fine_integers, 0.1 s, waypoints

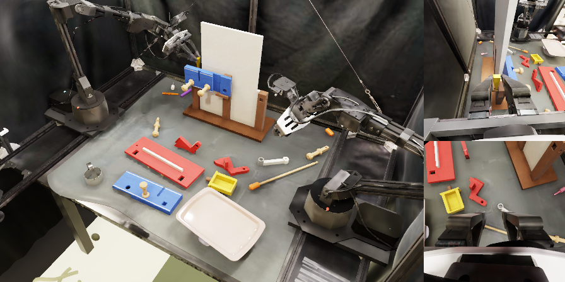R 64 -266 214, 18 55 -81, 96 -29 2, 23. L 286 151 233, -3 -93 -38, -100 1 7, 16. Camera -682 -461 855, 64 36 -68, 49 -87 0
6427,-26595,21445,-21599,-16230,-7126,2342,28609,15140,23255,15037,-14428,9331,1554

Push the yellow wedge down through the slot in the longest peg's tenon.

6434,-26590,21382,-21530,-16276,-7074,2454,28722,15204,22694,15046,-14438,9316,0
